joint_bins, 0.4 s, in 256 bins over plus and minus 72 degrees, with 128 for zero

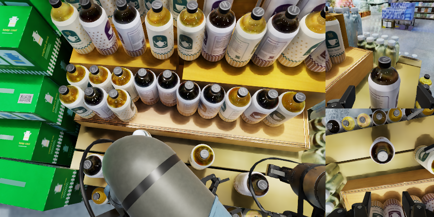R joints -60 -67 -150 -45 83 218, 325 -309 364, 15 -2 -99, 16 99 0, 49. L joints -130 -161 -129 87 67 9, 257 -218 230, 40 -85 -34, -91 -42 0, 87. Camera 272 -45 966, 31 11 -95, 14 -99 -7

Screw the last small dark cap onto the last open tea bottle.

128 128 128 127 128 128 144 129 128 127 129 127 128 255
